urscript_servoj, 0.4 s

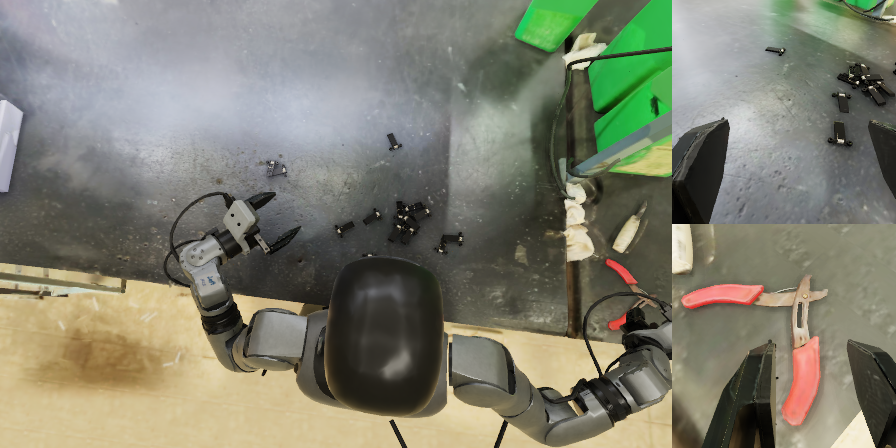R joints 19 -46 -61 14 40 53 16, 116 -536 45, 55 -52 -65, -69 -72 -1, 39. L joints 5 28 48 -42 -19 51 -76, 218 186 118, 67 -69 -26, -70 -71 7, 80. Camera 34 57 813, 24 4 -97, 13 -99 0
servoj([0.3295, -0.8030, -1.0695, 0.2405, 0.7011, 0.9178, 0.2791]) # right
rq_move(130) # right
servoj([0.0861, 0.4817, 0.8436, -0.7358, -0.3361, 0.8953, -1.3324]) # left
rq_move(0) # left

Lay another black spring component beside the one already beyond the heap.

rq_move(126) # right
servoj([-0.1131, 0.6218, 0.3838, -0.7929, -0.2986, 0.9630, -1.2413]) # left
